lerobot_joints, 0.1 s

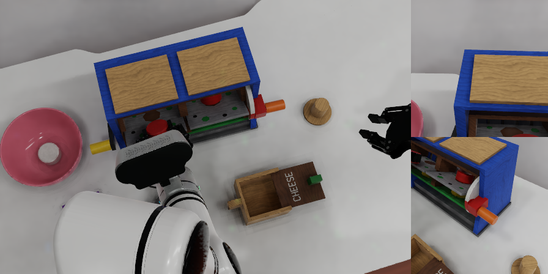R joints 78 63 -69 103 -77 -65 6, 341 -270 173, 51 43 -74, 65 -76 0, 27. L joints -112 -112 28 -90 -38 58 8, 444 64 145, 76 1 -65, 6 -100 5, 40. Camera 179 64 947, 28 -9 -96, -30 -95 0
{"right_j1.pos": 77.6, "right_j2.pos": 63.4, "right_j3.pos": -68.7, "right_j4.pos": 103.0, "right_j5.pos": -76.5, "right_j6.pos": -64.6, "right_j7.pos": 5.7, "right_grip.pos": 43, "left_j1.pos": -112.3, "left_j2.pos": -112.4, "left_j3.pos": 27.6, "left_j4.pos": -90.0, "left_j5.pos": -38.5, "left_j6.pos": 57.8, "left_j7.pos": 8.4, "left_grip.pos": 64}

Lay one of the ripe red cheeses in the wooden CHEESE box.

{"right_j1.pos": 77.6, "right_j2.pos": 63.4, "right_j3.pos": -68.7, "right_j4.pos": 103.0, "right_j5.pos": -76.5, "right_j6.pos": -64.6, "right_j7.pos": 5.7, "right_grip.pos": 45, "left_j1.pos": -118.7, "left_j2.pos": -105.3, "left_j3.pos": 17.3, "left_j4.pos": -89.5, "left_j5.pos": -58.2, "left_j6.pos": 52.6, "left_j7.pos": 15.8, "left_grip.pos": 43}
